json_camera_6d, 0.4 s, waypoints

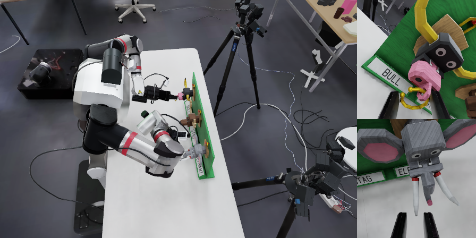R -8 147 1205, 51 55 66, -9 80 -59, 20. L -26 -137 1455, 93 15 34, 32 13 -94, 40. Camera 1285, 0 -57 -82
{"right": {"position": [-0.008, 0.147, 1.205], "rotation": [0.854, -0.239, -0.461, -0.094, 0.802, -0.590], "gripper": 0.020}, "left": {"position": [-0.026, -0.137, 1.455], "rotation": [0.182, -0.981, -0.068, 0.323, 0.125, -0.938], "gripper": 0.040}}

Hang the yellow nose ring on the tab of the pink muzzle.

{"right": {"position": [-0.008, 0.147, 1.205], "rotation": [0.854, -0.240, -0.461, -0.093, 0.802, -0.590], "gripper": 0.020}, "left": {"position": [-0.027, -0.138, 1.456], "rotation": [0.162, -0.986, -0.024, 0.328, 0.077, -0.942], "gripper": 0.000}}
